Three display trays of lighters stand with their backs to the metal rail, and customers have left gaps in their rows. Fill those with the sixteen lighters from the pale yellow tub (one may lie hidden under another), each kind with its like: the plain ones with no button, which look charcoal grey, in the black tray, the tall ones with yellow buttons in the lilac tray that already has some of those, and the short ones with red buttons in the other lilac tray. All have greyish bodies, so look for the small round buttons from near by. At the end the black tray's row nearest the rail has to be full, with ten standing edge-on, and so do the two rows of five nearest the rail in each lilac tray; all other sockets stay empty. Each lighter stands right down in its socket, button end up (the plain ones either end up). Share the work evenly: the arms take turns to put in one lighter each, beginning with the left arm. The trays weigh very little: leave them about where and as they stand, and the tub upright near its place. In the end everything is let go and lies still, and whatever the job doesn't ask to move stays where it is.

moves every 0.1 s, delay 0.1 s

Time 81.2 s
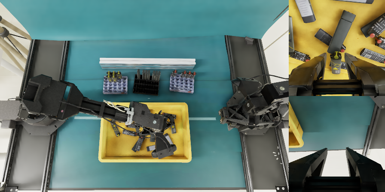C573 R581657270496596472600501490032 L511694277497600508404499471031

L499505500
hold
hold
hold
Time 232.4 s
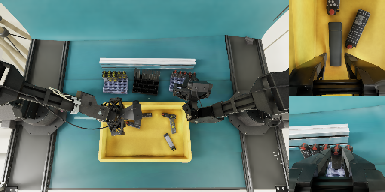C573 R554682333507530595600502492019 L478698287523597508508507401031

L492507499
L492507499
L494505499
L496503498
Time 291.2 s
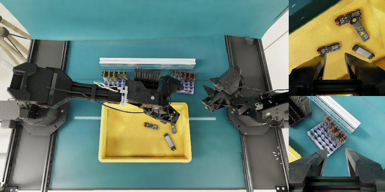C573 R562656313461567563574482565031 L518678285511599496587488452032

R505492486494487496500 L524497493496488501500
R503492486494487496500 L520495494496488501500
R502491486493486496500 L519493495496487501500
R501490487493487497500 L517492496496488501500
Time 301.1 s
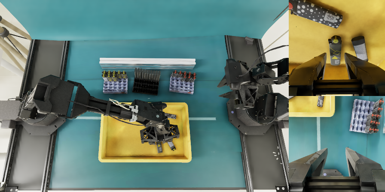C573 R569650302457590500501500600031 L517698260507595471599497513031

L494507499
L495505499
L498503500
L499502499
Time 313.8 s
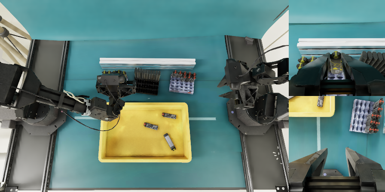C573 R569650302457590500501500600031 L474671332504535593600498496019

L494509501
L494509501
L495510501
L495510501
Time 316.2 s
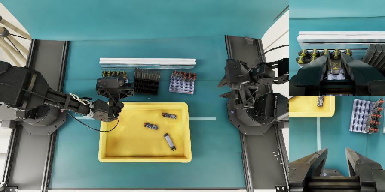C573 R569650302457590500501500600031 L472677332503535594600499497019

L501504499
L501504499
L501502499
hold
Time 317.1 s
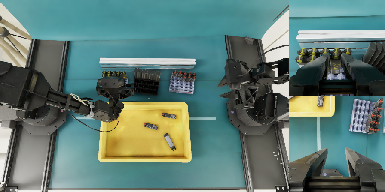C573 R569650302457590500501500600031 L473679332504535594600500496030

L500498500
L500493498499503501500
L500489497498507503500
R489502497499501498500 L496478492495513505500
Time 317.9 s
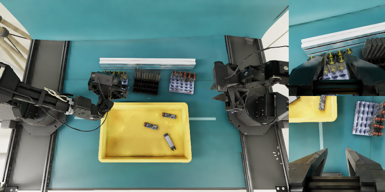C573 R562653300464593500504502600031 L469669328518544588597508476031

R465511489499503489500 L487477486495513504500
R465513490499504489500 L487477486495513505500
R463513488499504489500 L486477485495513505500
R475508492499502493500 L490484489496509503500
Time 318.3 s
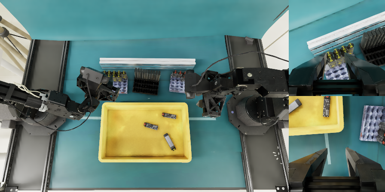C573 R547659295481598499510503599031 L464659323530551580590513458031

R475508492499502494500 L490486488496509503500
R471510491499503492500 L488485487495510504500
R466513488499503491500 L487481485495512505500
R476507491499502494500 L492487488496509503500
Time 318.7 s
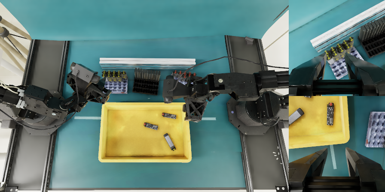C573 R537664292491600498514503599031 L459653320536557574584514448031

R476507491499502494500 L491489488496509503500
R471509490499503493500 L489488487496511505500
R466512488499503491500 L487485486495513506500
R477507490499502494500 L492490489496509504500
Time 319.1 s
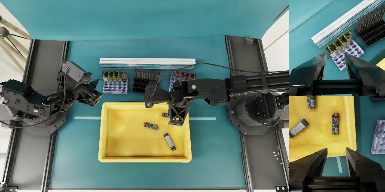C573 R528669289502600497518503598031 L454649316541563566576516437031

R476506490499502494500 L493490489496509503500
R471508490499503493500 L493489488496511504500
R467511488498504491500 L491487486495513504500
R478504491499502494500 L496489489496509502500
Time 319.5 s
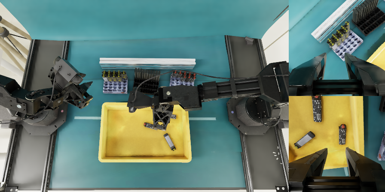C573 R518675286512599495522502597031 L450646313544568558567517428031

R477504491499503493500 L496490488496510502500
R472506490498504491500 L494491487495513504500
R474506490498503491500 L495490487495513504500
R476507489499502494500 L496492489494513504500
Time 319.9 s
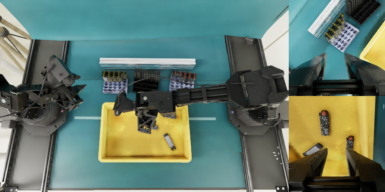C573 R509681283524597492527501596031 L446644309548574548556516419031

R476507490500502497500 L496495491494512504500
R478506490500501498500 L497495493494510503500
R485499493 L501495494496507502500
R492492496 L501497494495510503500
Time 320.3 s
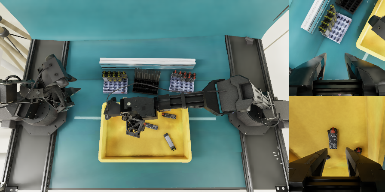C573 R502688280530595492528500596031 L443644307549579537544514411031

R497488497 L499499493494514505500
R498486498 L499502494492515505500
R498486498 L501503494492515505500
R498486498 L504501496494509502500
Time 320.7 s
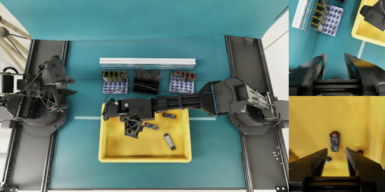C573 R501688280530595491529500596031 L441646305547585524527512404031

R499487498 L506501497494507502500
R499488498 L506503496494510502500
R499489499 L505503498494509503500
R498489500 L506504499494510504500
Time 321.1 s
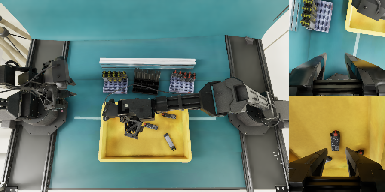C573 R501687280530595492529500596031 L440648304545588512514507401031

R499492501 L506505498493513505500
R500495501 L507501499494509503500
R500497500 L507497501496502500500
L507496500
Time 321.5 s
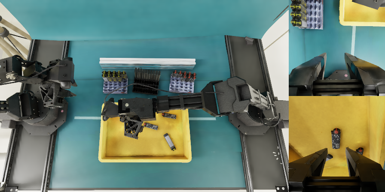C573 R501685280528596492528500596031 L440651304540592502502501400031

L507495500
L507495500
L507495500
L506497501
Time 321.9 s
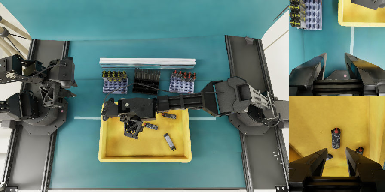C573 R501685280528596492529500596031 L441650303540591501501500400031

L504497501
L502499501
hold
hold
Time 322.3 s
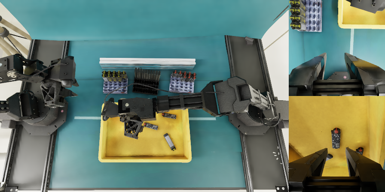C573 R501685280528596492529500596031 L441650303541591500501500400031

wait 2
R501508500
R501516500499501500500
R502524500
R502527500
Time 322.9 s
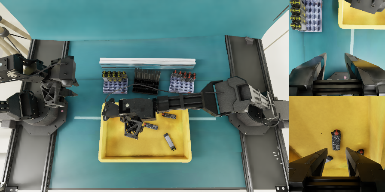C573 R501688279527596491529501596031 L442650304541591500501500400031

R502526500
R502526500
R503526501500500497500
R504526501500500496500
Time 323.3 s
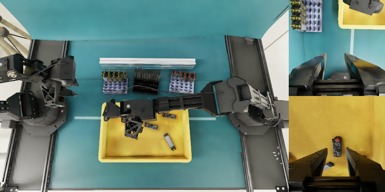C573 R500692279525596491530502595031 L442650304541591500501500400031

R504524501500500496500
R505524501500499497500
R504524501500499497500
R504523501500499497500
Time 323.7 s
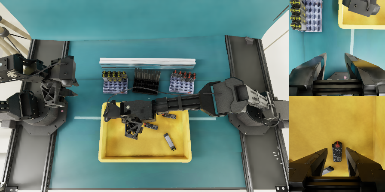C573 R500695279525596491530501595031 L442650304541591500501500400031

R505521501500499496500
R505518501500499497500
R505516501500499497500
R505514501500500497500
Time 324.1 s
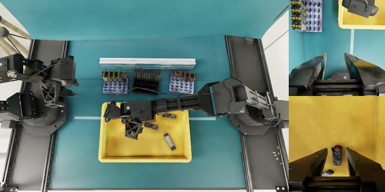C573 R500697279525596491530501595031 L442650304541591500501500400031

R505513501500500497500
R504513501499499497500
R504511501500499497500
R503508500
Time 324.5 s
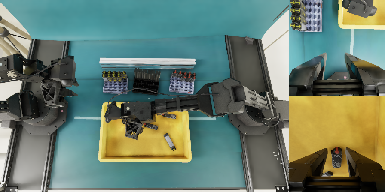C573 R501699279527596491529501596031 L442650304541591500501500400031

R501503500
hold
R501502501
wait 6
R500501500500500500476
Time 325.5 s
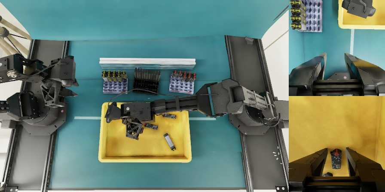C573 R501700279528596491529501596031 L442650304541591500501500400031

R500501500500500500476
R500501500500500500487
R500500500499501500489
R499499500499501500489
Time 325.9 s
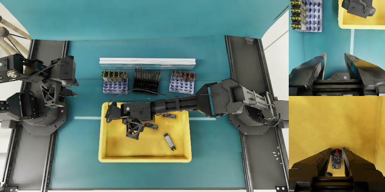C573 R501700279528596491529501596019 L442650304541591500501500400031

R500499500500500500489
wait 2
R499487500
R499475500
R501470503504505504490
R503470505508510508490
R511464510511513511490
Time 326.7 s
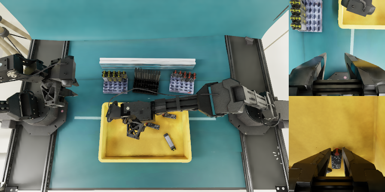C573 R504696281529596493534496594019 L442650304541591500501500400031

R519460514513514512490
R527458518514515512490
R532458522514515513490
R532462522513514512490
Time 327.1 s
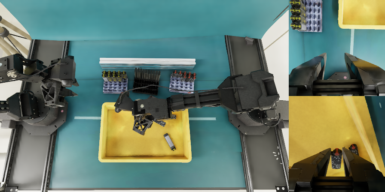C573 R511687286519598503550488586019 L442650304541591500501500400031

R531466522512512511490
R524473518509510508490
R525475518510511508490
R527475520511512509490
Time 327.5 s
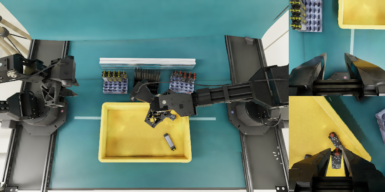C573 R522679292511598514563482576019 L442650304541591500501500400031

R520479516509509508490
R519480516510510508490
R521481518512512509490
R516485514509509507490
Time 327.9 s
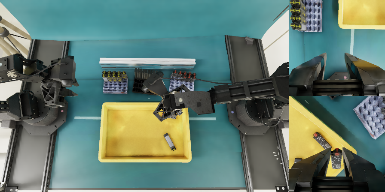C573 R530673298506597524574479564019 L442650304541591500501500400031

R514486512510509508490
R514488511511511508490
R511488509509508507490
R510490508509508507490
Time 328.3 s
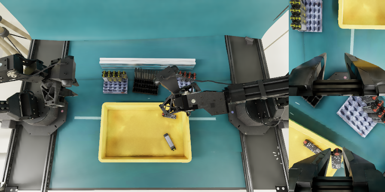C573 R536669303502594535584479550019 L442650304541591500501500400031

R509491509510509507490
R508492508510509506490
R507493507510509506490
R507494507511510507490
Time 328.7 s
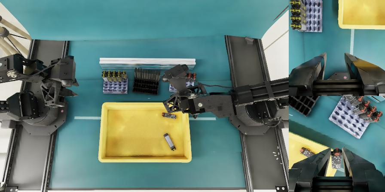C573 R538668305501590544591481537019 L442650304541591500501500400031

R505494506510509507490
R504495505511510507490
R504495505513512508490
R504496506514514508490
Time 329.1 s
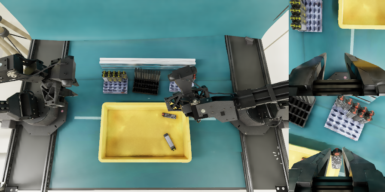C573 R540667307500585553596485523019 L442650304541591500501500400031

R503498505515514508490
R502500504515514507490
R501501503515514507490
R500500503515514507490
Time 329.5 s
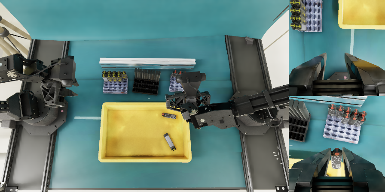C573 R541667308504575566600495500019 L442650304541591500501500400031

R500499503515513507490
R498497502510508504490
R496497501505503502490
R497497501503500501490
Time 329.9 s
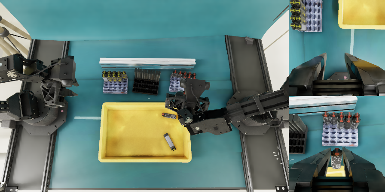C573 R542667309509568573599500488019 L442650304541591500501500400031

R497497501
R497497501
R497497501
R498499500
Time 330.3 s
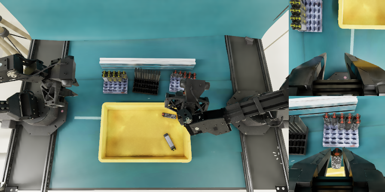C573 R541667309508567574599501488019 L442650304541591500501500400031

R498499499
hold
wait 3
R500501516506502499490
R499501531512503498490
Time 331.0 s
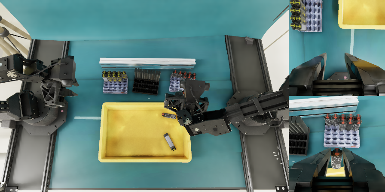C573 R541667309507564576599502489019 L442650304541591500501500400031

R500501532512503497490
R503505537515503497490
R505509540519502496490
R508511543520501495490
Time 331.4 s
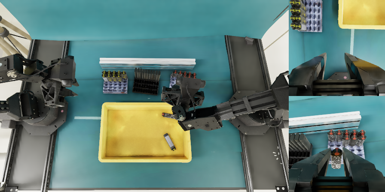C573 R539667319510552585599503487019 L442650304541591500501500400031

R510510540518501495490
R509509534515501496490
R508506521509501496490
R508507513504501497490
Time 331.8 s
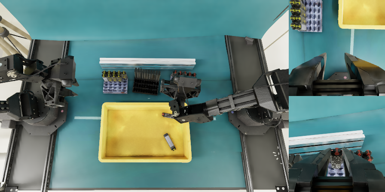C573 R540670331512534594599503487019 L442650304541591500501500400031

R508509509
R509512507
R509513505
R509513504
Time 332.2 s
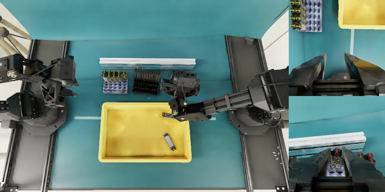C573 R541674333512531594599503487019 L442650304541591500501500400031

R508511503
R508509503
R507509503
R507510503
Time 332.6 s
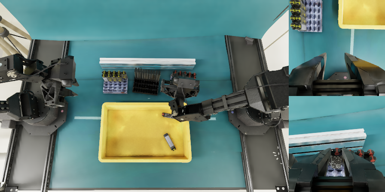C573 R541677333512531594599503487019 L442650304541591500501500400031

R507510503
R507508503
R506505503
R507503503
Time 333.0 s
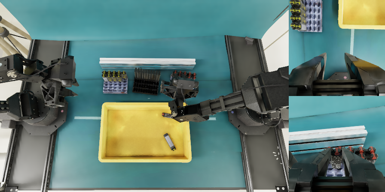C573 R541679333512531594599502487019 L442650304541591500501500400031

R507502503
R507501503
R507501503
R505501503
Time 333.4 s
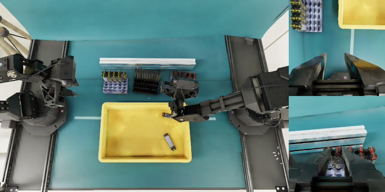C573 R542679334512531594599502487019 L442650304541591500501500400031

R503500502
R502500501
hold
hold
